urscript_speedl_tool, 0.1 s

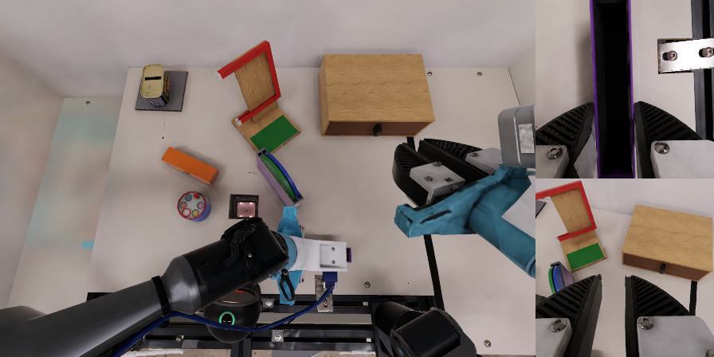R 180 276 112, -20 64 74, 97 0 26, 19. L 65 540 -8, 34 94 -2, -6 0 -100, 30. Camera 585, -1 96 28, 100 1 0

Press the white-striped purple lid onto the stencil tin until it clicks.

speedl(in_tool([0.000, 0.000, 0.000, 0.00, 0.00, 0.00]), a=5) # right
rq_move(101) # right
speedl(in_tool([0.027, -0.005, -0.071, 0.00, 0.00, 0.00]), a=5) # left
rq_move(206) # left
